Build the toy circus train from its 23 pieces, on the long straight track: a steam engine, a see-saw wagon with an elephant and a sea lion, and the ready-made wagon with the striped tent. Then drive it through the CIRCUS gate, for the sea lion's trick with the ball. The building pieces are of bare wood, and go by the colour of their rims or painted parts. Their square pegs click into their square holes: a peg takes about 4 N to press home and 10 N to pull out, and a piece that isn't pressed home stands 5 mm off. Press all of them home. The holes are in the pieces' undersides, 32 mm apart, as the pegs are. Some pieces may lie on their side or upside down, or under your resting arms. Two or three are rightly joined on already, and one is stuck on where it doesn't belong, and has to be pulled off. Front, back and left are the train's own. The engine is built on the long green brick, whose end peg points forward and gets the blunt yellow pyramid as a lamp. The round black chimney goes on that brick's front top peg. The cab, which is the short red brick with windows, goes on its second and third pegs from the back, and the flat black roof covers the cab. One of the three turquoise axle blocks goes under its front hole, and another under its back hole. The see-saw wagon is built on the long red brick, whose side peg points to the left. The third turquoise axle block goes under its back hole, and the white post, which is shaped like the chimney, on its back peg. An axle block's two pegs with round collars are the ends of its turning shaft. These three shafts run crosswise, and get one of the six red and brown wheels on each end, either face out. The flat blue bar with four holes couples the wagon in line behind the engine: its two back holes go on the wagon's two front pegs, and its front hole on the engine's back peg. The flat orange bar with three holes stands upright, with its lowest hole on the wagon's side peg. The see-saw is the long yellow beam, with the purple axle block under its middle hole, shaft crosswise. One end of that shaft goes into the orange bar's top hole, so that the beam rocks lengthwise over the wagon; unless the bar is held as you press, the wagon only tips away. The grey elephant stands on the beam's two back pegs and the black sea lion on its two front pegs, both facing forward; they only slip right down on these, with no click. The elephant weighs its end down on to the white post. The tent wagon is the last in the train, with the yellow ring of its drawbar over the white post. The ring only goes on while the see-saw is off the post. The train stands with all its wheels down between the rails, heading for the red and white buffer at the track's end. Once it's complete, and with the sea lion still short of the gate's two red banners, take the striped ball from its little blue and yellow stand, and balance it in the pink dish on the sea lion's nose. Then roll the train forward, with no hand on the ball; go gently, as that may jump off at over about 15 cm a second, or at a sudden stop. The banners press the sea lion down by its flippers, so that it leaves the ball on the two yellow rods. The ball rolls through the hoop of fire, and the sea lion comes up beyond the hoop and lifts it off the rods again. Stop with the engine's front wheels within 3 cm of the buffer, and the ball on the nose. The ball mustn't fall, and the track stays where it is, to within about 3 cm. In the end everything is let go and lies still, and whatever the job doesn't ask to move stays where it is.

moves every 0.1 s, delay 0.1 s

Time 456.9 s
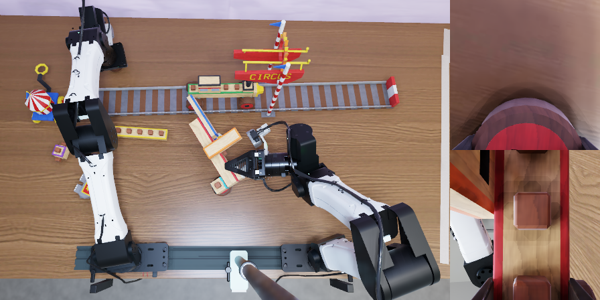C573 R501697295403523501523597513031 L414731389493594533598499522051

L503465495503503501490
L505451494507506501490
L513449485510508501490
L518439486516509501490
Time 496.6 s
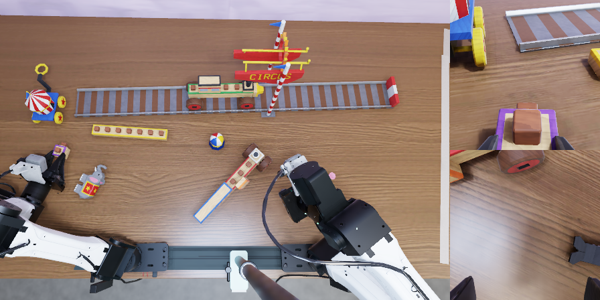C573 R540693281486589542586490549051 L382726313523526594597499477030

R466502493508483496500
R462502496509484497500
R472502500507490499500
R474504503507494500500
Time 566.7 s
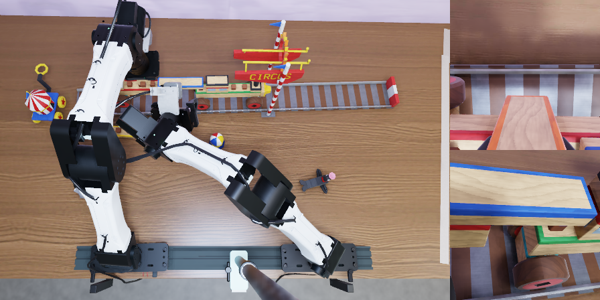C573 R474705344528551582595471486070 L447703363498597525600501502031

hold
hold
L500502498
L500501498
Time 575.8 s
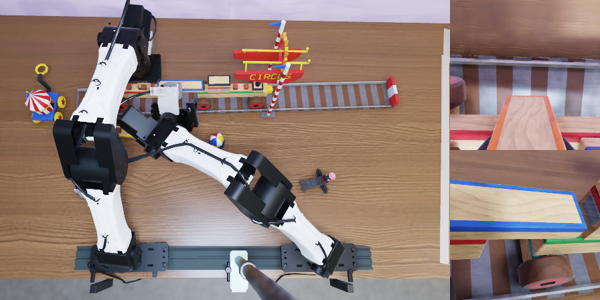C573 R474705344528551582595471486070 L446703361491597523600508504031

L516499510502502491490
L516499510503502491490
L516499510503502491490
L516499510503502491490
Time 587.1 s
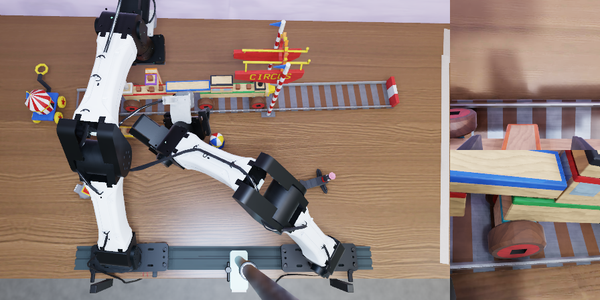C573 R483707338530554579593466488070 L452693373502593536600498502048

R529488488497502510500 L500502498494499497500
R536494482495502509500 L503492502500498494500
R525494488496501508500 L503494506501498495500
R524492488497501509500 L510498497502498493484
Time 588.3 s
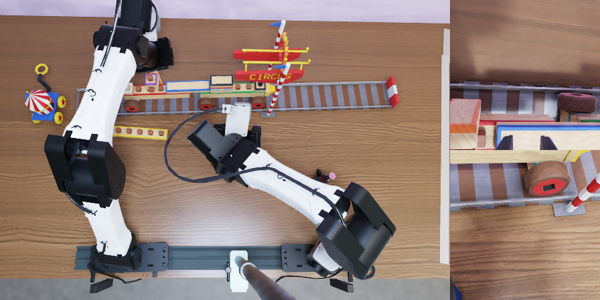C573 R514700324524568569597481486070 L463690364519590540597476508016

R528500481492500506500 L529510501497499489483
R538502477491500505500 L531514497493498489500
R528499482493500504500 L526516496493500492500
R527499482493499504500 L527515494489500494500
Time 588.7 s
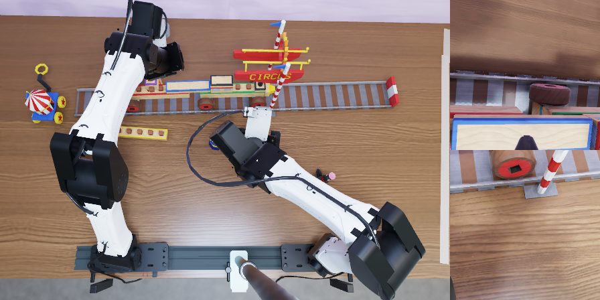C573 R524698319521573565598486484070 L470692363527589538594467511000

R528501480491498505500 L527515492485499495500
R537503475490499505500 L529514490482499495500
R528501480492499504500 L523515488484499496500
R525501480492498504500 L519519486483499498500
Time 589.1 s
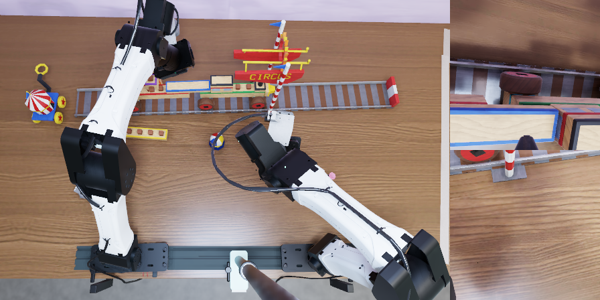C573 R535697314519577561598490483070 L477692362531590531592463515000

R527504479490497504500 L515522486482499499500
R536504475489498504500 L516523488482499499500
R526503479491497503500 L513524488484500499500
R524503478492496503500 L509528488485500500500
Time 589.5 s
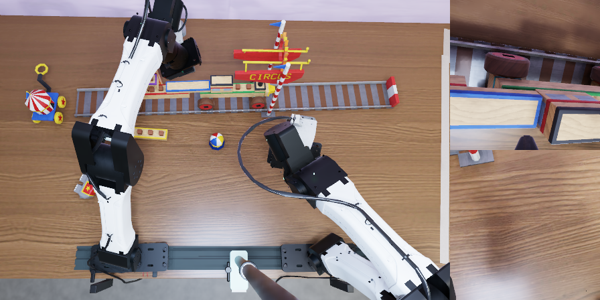C573 R545695309516581556598493481070 L481693361533592522591463520000

R526505477490496504500 L506530490487500500500
R534504473490497504500 L505533494488500500500
R523503479492496504500 L505529495490500500500
R519504479492494504500 L504528496492501500500
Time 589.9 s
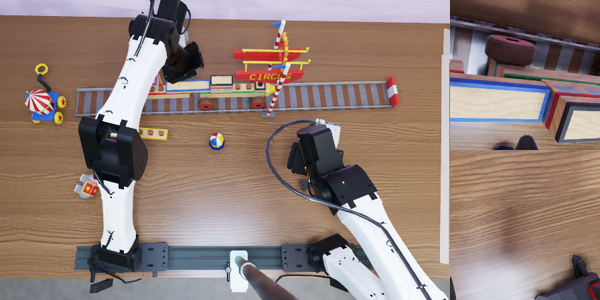C573 R556694304515584552598496479070 L482697359533593515590464525000

R518506479491494504500 L504525497494501500500
R522505479492495504500 L504524498495501500500
R512504483494495503500 L503525497495501500500
R507505486494493503500 L503523497495501501500
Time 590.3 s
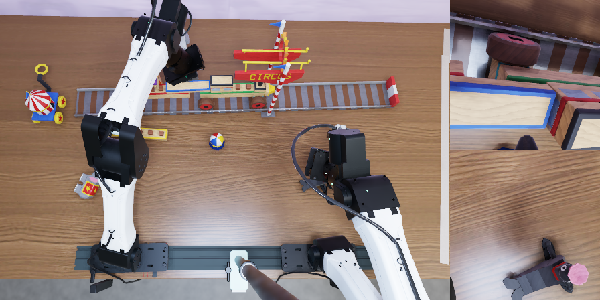C573 R565693299513587547597498478070 L482699358533593513590465525000

R505506488494494503500 L503521497495501500500
R508504489495496504500 L503518498496501500500
R506502490497496504500 L503518498496501500500
R503500492498495503500 L503518497495501500500
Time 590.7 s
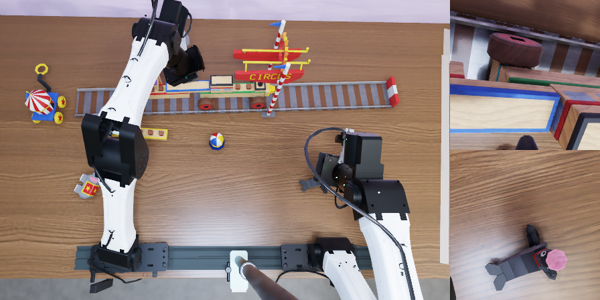C573 R569694295511590543598498479070 L482700358533594513590465525000

R501500494499495503500 L503517497496501501500
R501500494499496503500 L502514498496501501500
R502500495499496503500 L502507498
R502499495499497503500 L502501499
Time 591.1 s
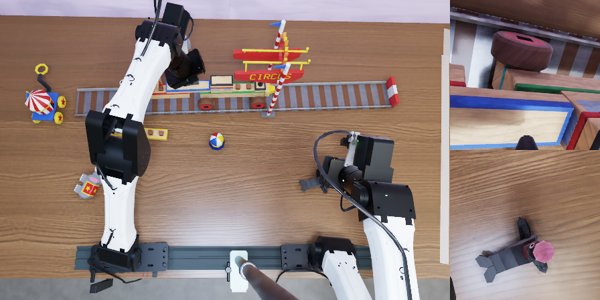C573 R572694293510590542598498480070 L483705358533594509590466527000

R500499497499497503500 L501496499
R497499499500497503500 L501495500
R495498500501497503500 L500495501
R495498501501497503500 L500496501
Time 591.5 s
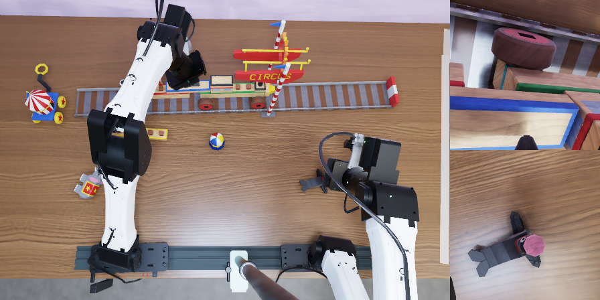C573 R573694292509591541598498481070 L483706357532594508590467527000

R496498501501498502500 L500498501
R496498501501498502500
R497498501
R498498501
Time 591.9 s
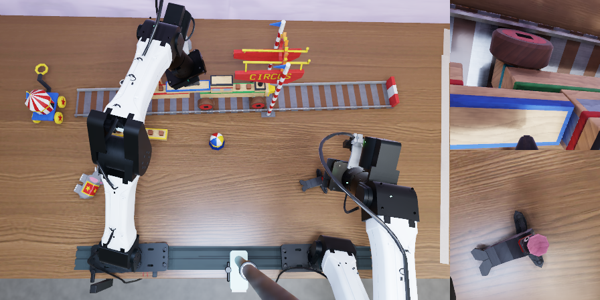C573 R572694292508591541598500482070 L483705358532594508590467526000

R499498501
R500498501
R500498501
R500498501
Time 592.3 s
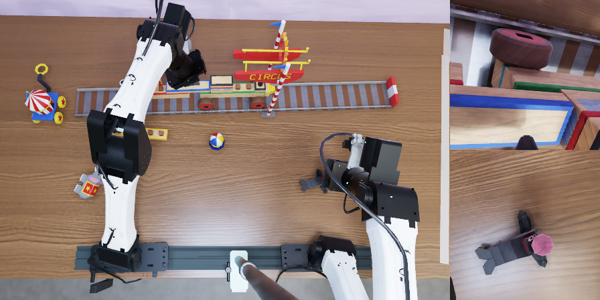C573 R572694292506591541599501483070 L483705358532594508590466526000

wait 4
L500503500
L500506500
L500509500
L500512500
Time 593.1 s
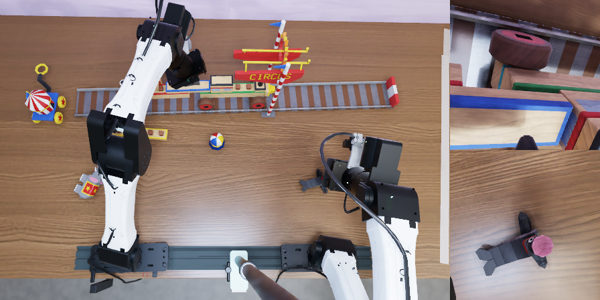C573 R572694292506591541599501483070 L483705358533594509590466526000

L499514498
L499514498
L499512498
L499508499
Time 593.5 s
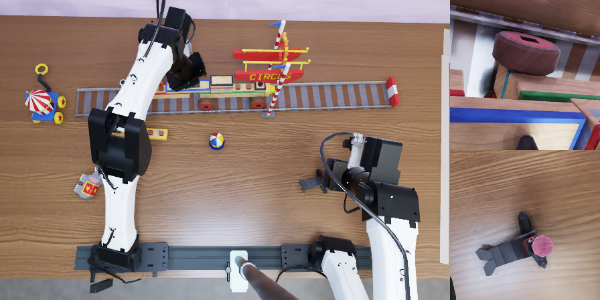C573 R572694292506591541599501483070 L483708358533594508590466527000

L497509498499500501500
L496509497
L495510497499500503500
L495509497
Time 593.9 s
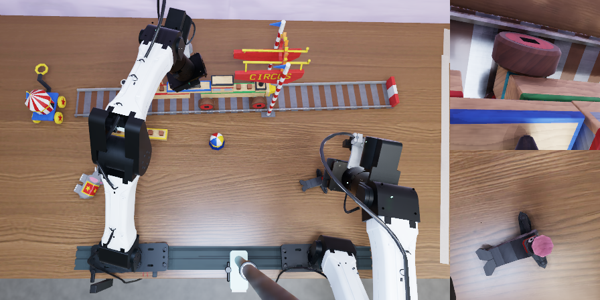C573 R572694292506591541599501483070 L484709358534594508590466526000

L495509497
L496509497
L496509497
L496509497
L497507497
L496507497
L496507497
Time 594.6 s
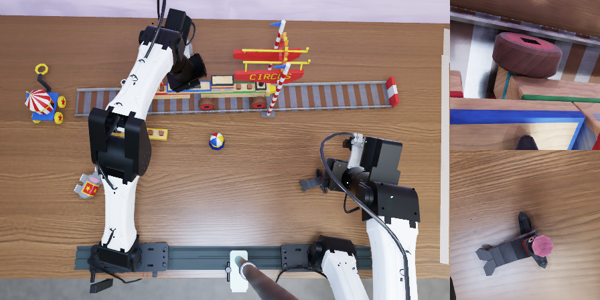C573 R572694292506591541599501483070 L484709358534594508590465526000

L497507497
L497507497
L496507497
L496507497
L497507497
L497507497
L497507497
L497504498499500501500
L498502499
L499498500500500501500
L499494500
L499489500
L499483500
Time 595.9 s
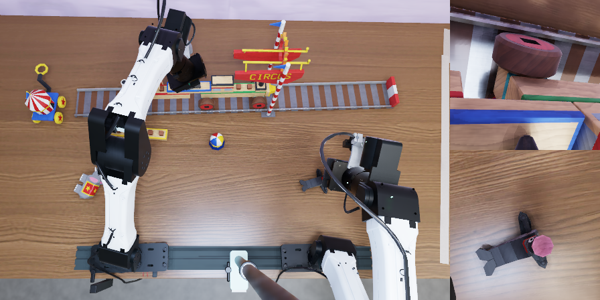C573 R572694292506591542599501483070 L484709358533594508590466526000

L500484501
L502487502
L502492501
L502493501
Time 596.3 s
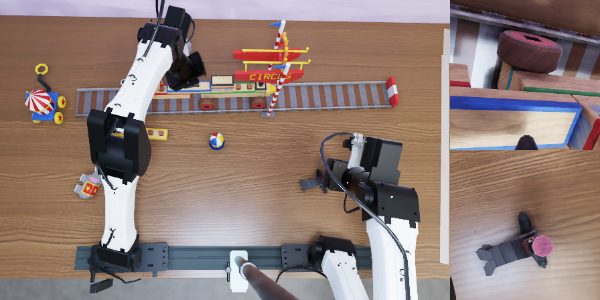C573 R572694292506591542599501483070 L483707357532595508591467527000

L502493502
L502493503
L502495502
L502498501
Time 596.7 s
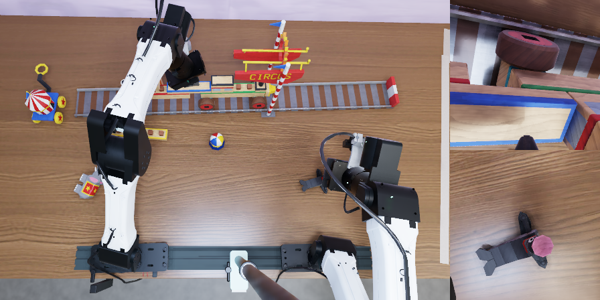C573 R572694292506591542599501483070 L483705358532594509591467526000

hold
hold
hold
hold
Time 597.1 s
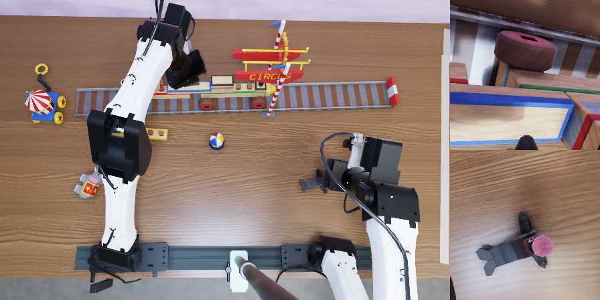C573 R572694292506591542599501483070 L483705358532594509591467526000

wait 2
L501489500
L501479499
L497464499501500500500
L492455496501501501500
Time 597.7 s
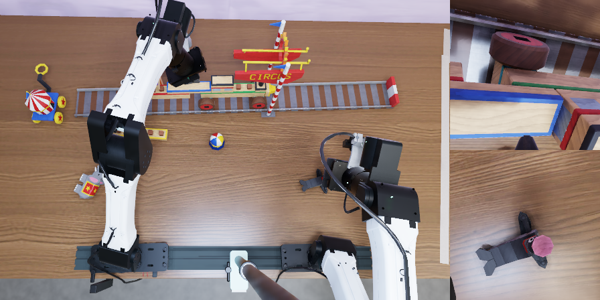C573 R572694292506591542599501483070 L483701359532594510591466526000

L479461491500499503530
L465473487498497504530
L455483484495495506520
L459482489498495505500
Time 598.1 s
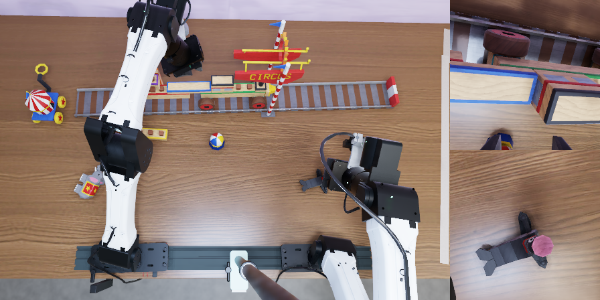C573 R572694292506591542599501483070 L481691358532594511591466525029

L458475491502495505531
L457470492504495505531
L452467491506494505516
L459471492505495505500
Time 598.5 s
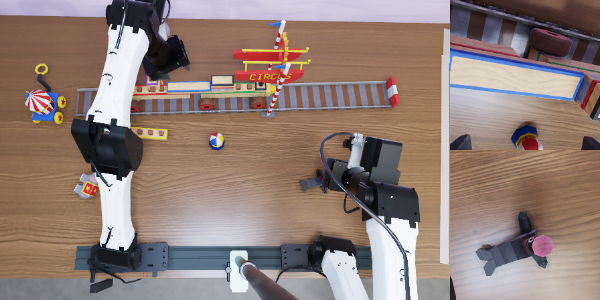C573 R572694292506591542599501483070 L470689357529595510590470530059

L456476492504494505531
L456480493504494506531
L451481491503493506517
L459481491504494505500
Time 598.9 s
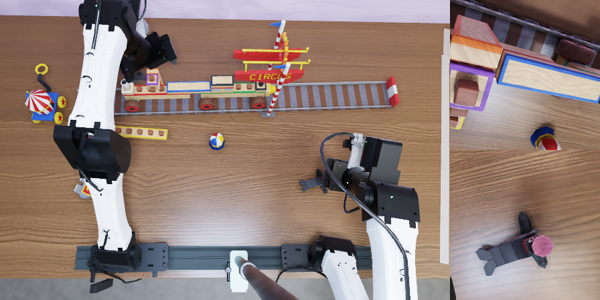C573 R572694292506591542599501483070 L458686356525596512589472535089

L457480491504494506500
L456481490504494507500
L450482491504494507500
L459484491503495506500
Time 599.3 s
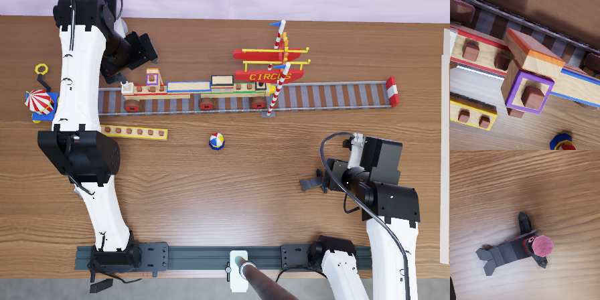C573 R572694292506591542599501483070 L446684355521597515588475540090

L456484490503494507500
L456485489503494507500
L452484488503494507500
L460484489503495507500
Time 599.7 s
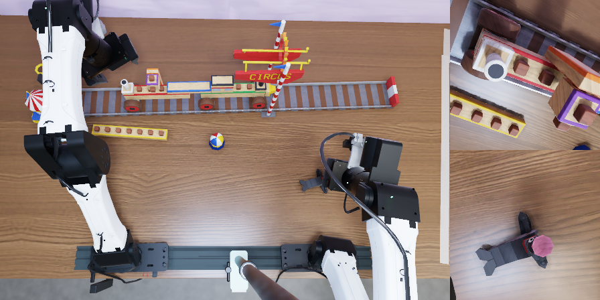C573 R572694292506591542599501483070 L434684354516597516587478545090

L457485489503494507500
L457485488502494507500
L452484488502493508500
L460484489502494507500
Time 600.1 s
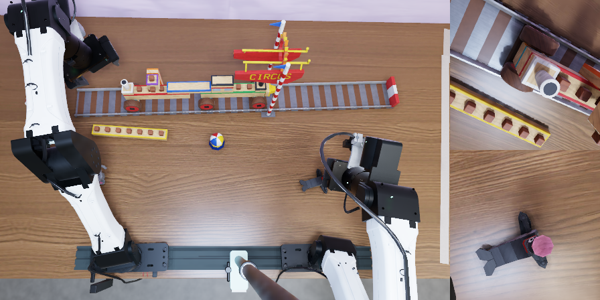C573 R572694292506591542599501483070 L422684353512598516584482550090

L457486490502494507500
L457492490501495507500
L451495490500494508500
L459498491499495507500
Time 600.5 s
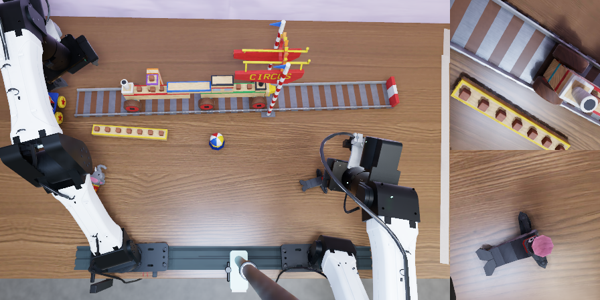C573 R572694292506591542599501483070 L410681351506598519582484555090

L458502492498494506500
L457506491497494506500
L452508491497494506500
L460507490497495505500
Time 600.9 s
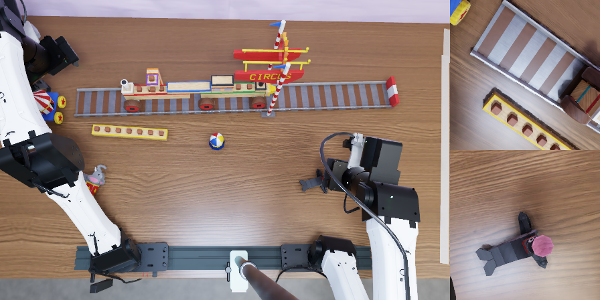C573 R572694292506591542599501483070 L399681350501598519580487559090

L459508489497494506500
L459510489497495506500
L454513490497494506500
L462510493498495505500
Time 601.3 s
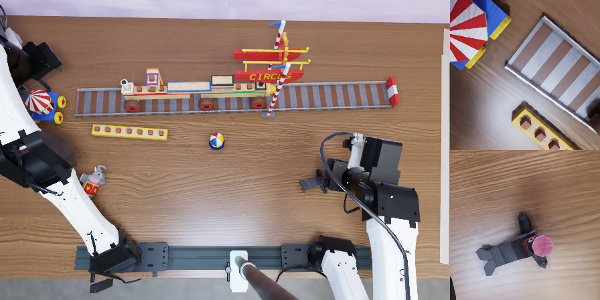C573 R572694292506591542599501483070 L387684347497599517577491563090

L462515493498495505500
L467516493498496505500
L468516495498497506500
L475515496498497505500
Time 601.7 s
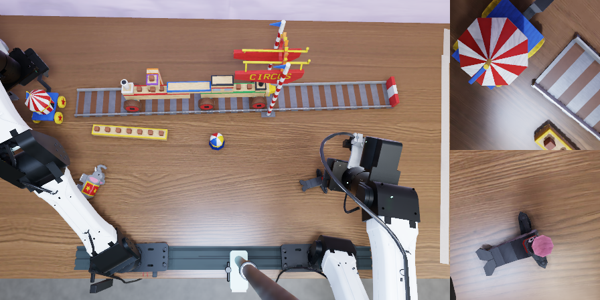C573 R572694292506591542599501483070 L378689346494599515574494567090

L479517497498498504500
L484518498498499504500
L486518499498499504500
L486514499499499504500
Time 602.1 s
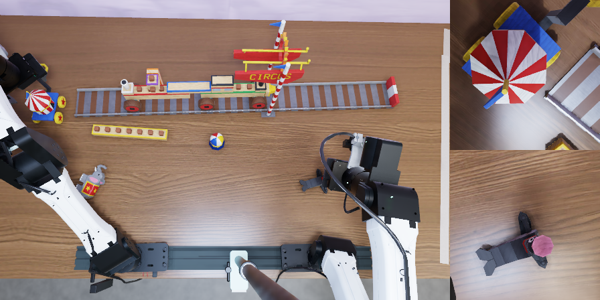C573 R572694292506591542599501483070 L375694346493599513574496567090

L486509500500499505500
L488505498501498504500
L488505497500498504500
L489503497501498504500
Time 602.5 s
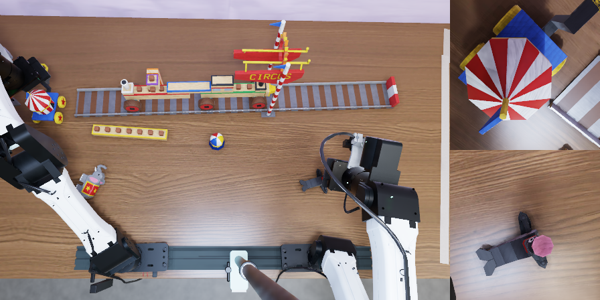C573 R572694292506591542599501483070 L374699347493599512574497567090

L488501498501498504500
L489501497501498504500
L489495497501498504500
L489495495501498504500
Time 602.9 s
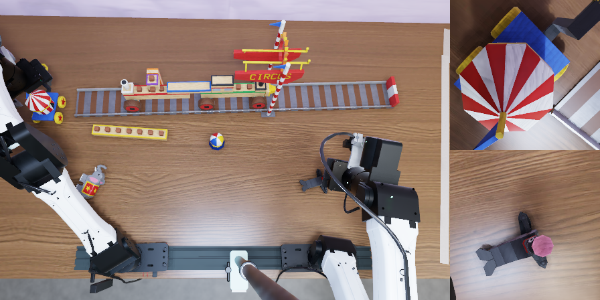C573 R572694292506591542599501483070 L373702347493599512575497567090

L490494495501498504500
L490494495501498504500
L490492494501498504500
L491490495501498504500
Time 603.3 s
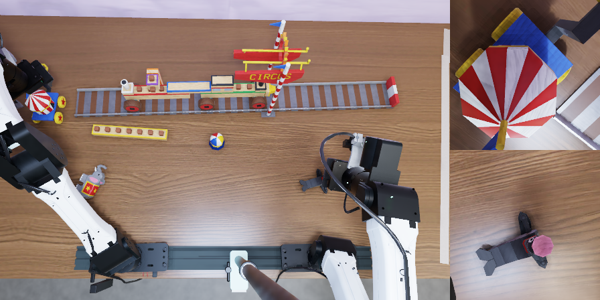C573 R572694292506591542599501483070 L373703347492599512574498567090

L494488497502499503500
L497488499
L500491500
L501497500
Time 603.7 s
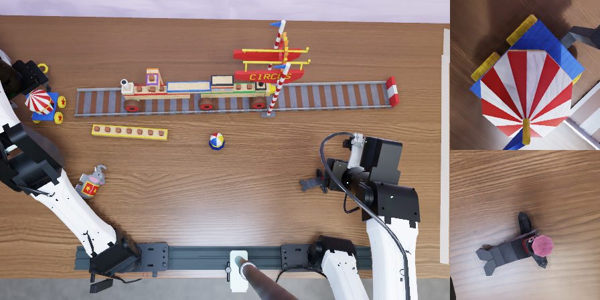C573 R572694292506591542599501483070 L370700346489599513573499568090

L501502500
L501504500
L501504500
L501504500
L501504500
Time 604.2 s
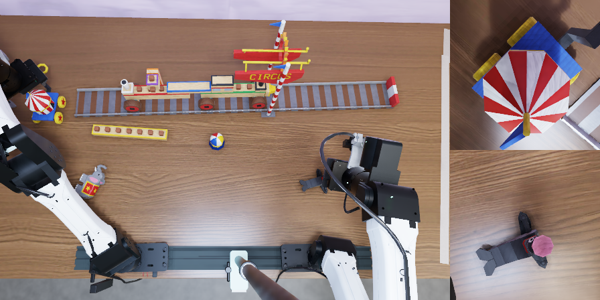C573 R572694292506591542599501483070 L371700346489598514574499568090

L501503501
L501502501
L501502501
L501502501
L500510502
L499517503
L498521503
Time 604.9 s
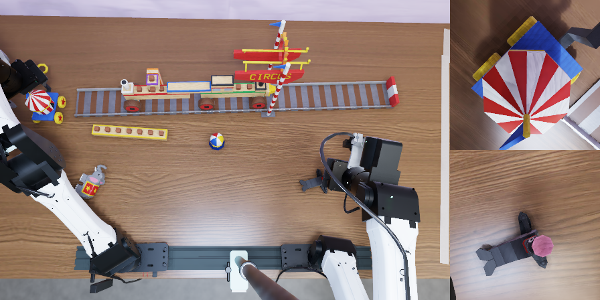C573 R572694292506591542599501483070 L371701346489599513574499568090

L498520504
L497517506
L496518506
L497518505
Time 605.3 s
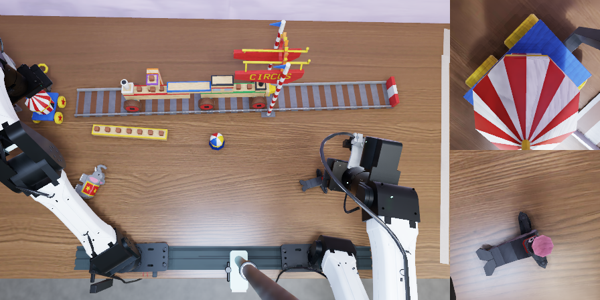C573 R572694292506591542599501483070 L370706346489599512574499568090

L497518504
L497517503
L497515504
L497513503
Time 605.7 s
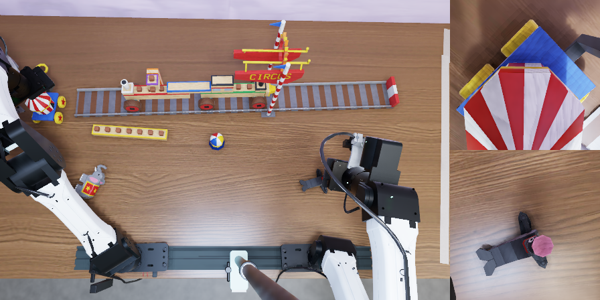C573 R572694292506591542599501483070 L370710347489598513574499568090

L498515502
L498517501
L499519500
L499517500
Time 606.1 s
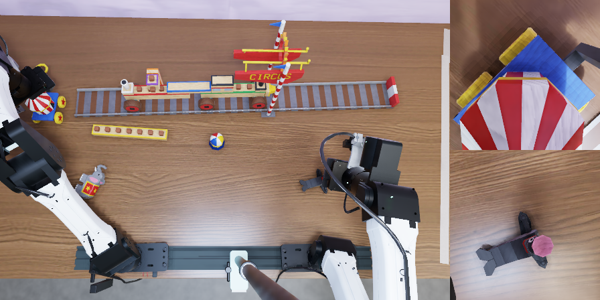C573 R572694292506591542599501483070 L369711348488598515574499568090

L499514500
L499513500
L499513499
L500513499497500498500
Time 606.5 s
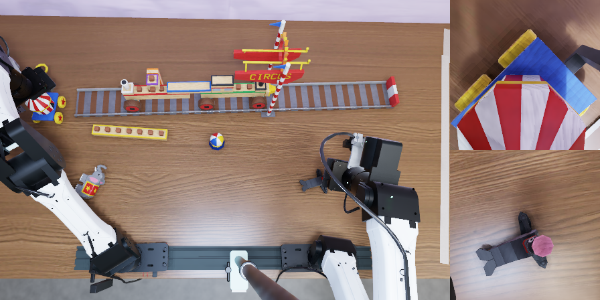C573 R572694292506591542599501483070 L369711348488598515574499568090

L500513499497500498500
L500512499
L499505499
L499498500
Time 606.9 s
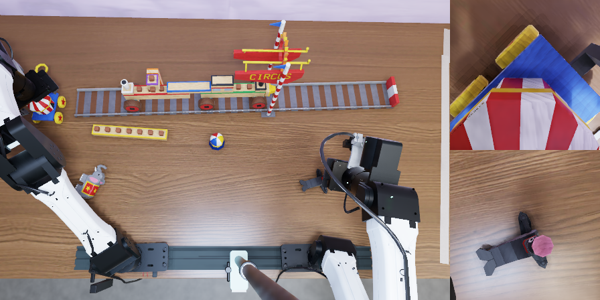C573 R572694292506591542599501483070 L370716348490599512574500568090

L499495501
L500496501
L500497501
L501498500
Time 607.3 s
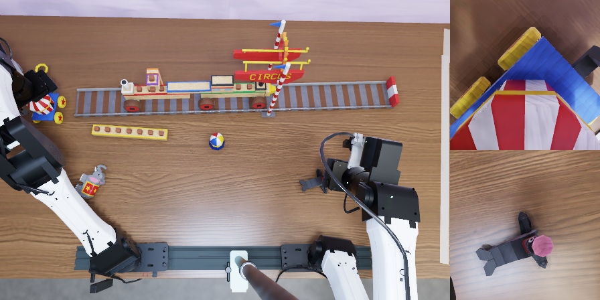C573 R572694292506591542599501483070 L369715348489599512574500568090

L500499500500500500495
L501500500500500500495
L501500500500500500490
L501500500500500500490
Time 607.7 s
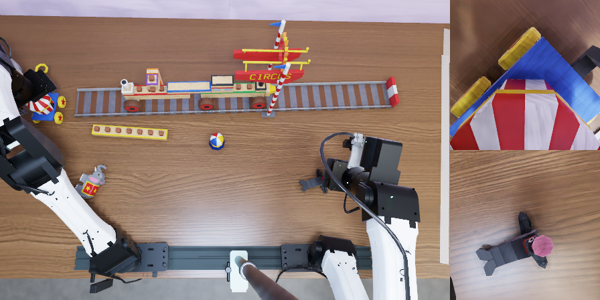C573 R572694292506591542599501483070 L369715348489599512574499568084

L501500500500500500490
L501500500500500500490
L501500500500500500490
L501500500500500500490
